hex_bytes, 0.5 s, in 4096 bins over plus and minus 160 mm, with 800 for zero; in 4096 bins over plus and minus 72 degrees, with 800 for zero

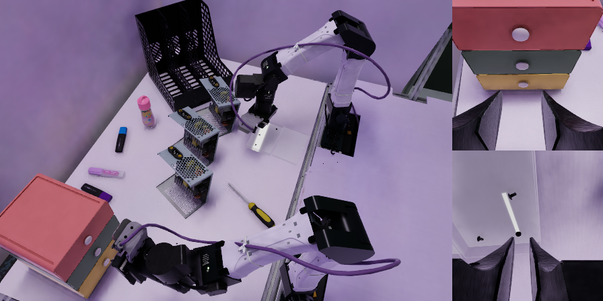R 129 912 816, -9 99 -8, -85 -3 53, 15. L -239 741 275, -89 18 41, 42 0 91, 38. Camera 942, 0 80 60, 100 0 0

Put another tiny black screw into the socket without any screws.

7FB7C587B8337D67F3D518008008008008008008AD
